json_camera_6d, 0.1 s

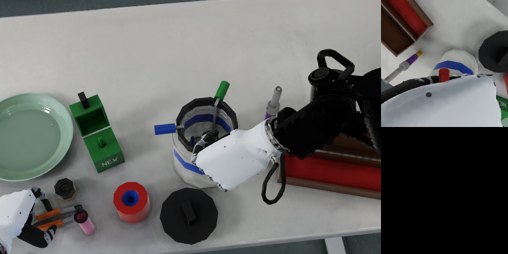R 73 48 819, 9 8 99, -75 66 2, 13, tips -26 120 184, -32 160 205, -38 125 157, -59 130 148, -79 136 140. L -261 171 899, 51 26 82, -29 -85 44, 27, tips 10 114 196, 12 176 203, 23 127 151, 45 133 145, 66 138 140. Camera 888, 0 -47 -88
{"right": {"position": [0.073, 0.048, 0.819], "rotation": [0.653, 0.748, -0.119, -0.751, 0.660, 0.021], "gripper": 0.013, "thumb": [-0.026, 0.120, 0.184], "index": [-0.032, 0.160, 0.205], "middle": [-0.038, 0.125, 0.157], "ring": [-0.059, 0.130, 0.148], "little": [-0.079, 0.136, 0.140]}, "left": {"position": [-0.261, 0.171, 0.899], "rotation": [-0.811, 0.464, 0.357, -0.290, -0.848, 0.443], "gripper": 0.027, "thumb": [0.010, 0.114, 0.196], "index": [0.012, 0.176, 0.203], "middle": [0.023, 0.127, 0.151], "ring": [0.045, 0.133, 0.145], "little": [0.066, 0.138, 0.140]}}

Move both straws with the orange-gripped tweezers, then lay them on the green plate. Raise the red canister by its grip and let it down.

{"right": {"position": [0.072, 0.039, 0.805], "rotation": [0.654, 0.748, -0.114, -0.751, 0.660, 0.020], "gripper": 0.000, "thumb": [-0.026, 0.120, 0.184], "index": [-0.032, 0.160, 0.205], "middle": [-0.038, 0.125, 0.157], "ring": [-0.059, 0.130, 0.148], "little": [-0.079, 0.136, 0.140]}, "left": {"position": [-0.261, 0.165, 0.887], "rotation": [-0.811, 0.463, 0.358, -0.289, -0.848, 0.443], "gripper": 0.024, "thumb": [0.010, 0.114, 0.196], "index": [0.012, 0.176, 0.203], "middle": [0.023, 0.127, 0.151], "ring": [0.045, 0.133, 0.145], "little": [0.066, 0.138, 0.140]}}
